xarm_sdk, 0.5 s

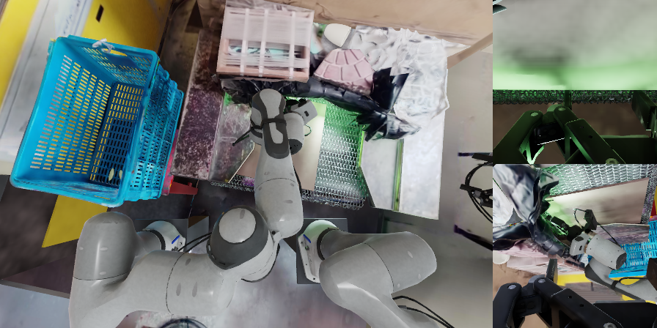R 225 -589 310, 39 69 -60, -87 49 0, 88. L 581 -208 24, 80 -16 -58, 20 98 0, 61. Camera 163 -5 867, 15 -2 -99, -1 -100 2
right.set_servo_cartesian([225.2, -588.7, 309.6, -179.9, 52.8, -119.6])
right.set_gripper_position(850)
left.set_servo_cartesian([580.9, -207.9, 23.8, 179.6, 54.8, 167.9])
left.set_gripper_position(596)

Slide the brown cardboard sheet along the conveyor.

right.set_servo_cartesian([225.3, -588.7, 309.6, -179.9, 52.9, -119.5])
left.set_servo_cartesian([584.3, -209.2, 18.2, 179.6, 54.8, 167.8])
left.set_gripper_position(602)
